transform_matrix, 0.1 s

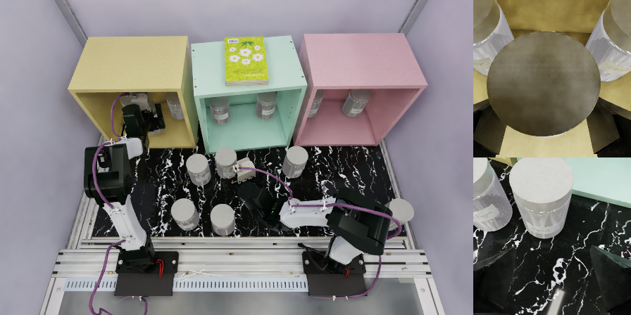R 270 3 99, 87 36 -32, 40 -92 5, 86. L 544 357 90, 93 2 -37, 3 -100 1, 80. Camera -144 4 974, 49 1 -87, 0 -100 -1
right matrix: 0.281 0.398 0.874 0.270 0.170 -0.916 0.363 0.003 0.945 0.047 -0.325 0.099; gripper: 0.086
left matrix: 0.365 0.031 0.930 0.544 0.022 -0.999 0.025 0.357 0.931 0.011 -0.366 0.090; gripper: 0.080

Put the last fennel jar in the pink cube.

right matrix: 0.258 0.427 0.866 0.272 0.137 -0.904 0.405 0.013 0.956 0.014 -0.292 0.109; gripper: 0.087
left matrix: 0.292 0.005 0.956 0.559 -0.003 -1.000 0.006 0.355 0.956 -0.005 -0.292 0.117; gripper: 0.049
